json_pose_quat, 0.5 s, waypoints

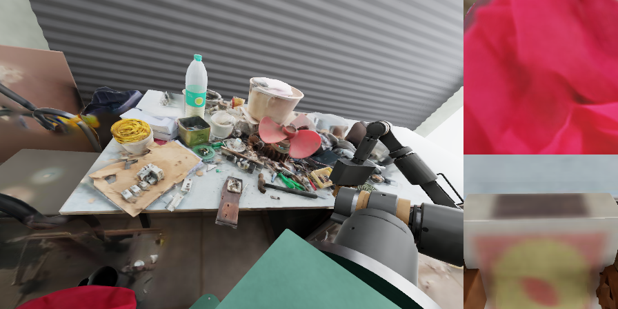R 115 -705 71, -20 13 -97, -56 -83 1, 30. L 470 418 -344, 58 0 -81, 4 -100 3, 72. Base. Head -42 45. Camera 178 -33 511, 49 -61 -63, -65 -73 20
{"right": {"position": [0.115, -0.705, 0.071], "rotation": [0.033, -0.950, 0.289, 0.117], "gripper": 0.030}, "left": {"position": [0.470, 0.418, -0.344], "rotation": [0.006, 0.952, 0.024, 0.305], "gripper": 0.072}, "base": [0.000, 0.000, 0.000], "head": [-0.739, 0.781]}

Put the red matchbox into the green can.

{"right": {"position": [0.273, -0.658, 0.120], "rotation": [0.084, -0.987, 0.135, 0.031], "gripper": 0.028}, "base": [0.000, 0.000, -0.001], "head": [-0.739, 0.778]}
